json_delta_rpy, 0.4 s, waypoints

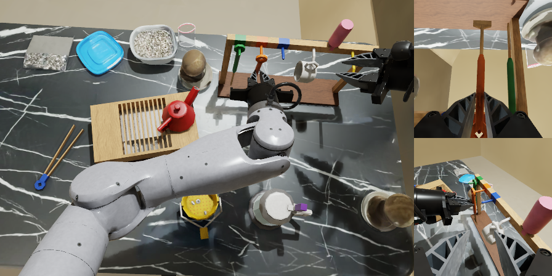R 509 -301 292, 40 71 -57, 87 -50 0, 32. L 554 -139 190, 90 -3 -43, 2 100 -3, 10. Camera 164 3 854, 30 -3 -95, 3 -100 4

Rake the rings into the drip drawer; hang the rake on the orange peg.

{"right": {"position": {"x": 0.3, "y": 0.0, "z": -0.4}, "rotation": {"roll": 0.0, "pitch": 0.0, "yaw": -0.1}, "grip": 0.39}, "left": {"position": {"x": 4.0, "y": 0.1, "z": -2.0}, "grip": 0.00}}
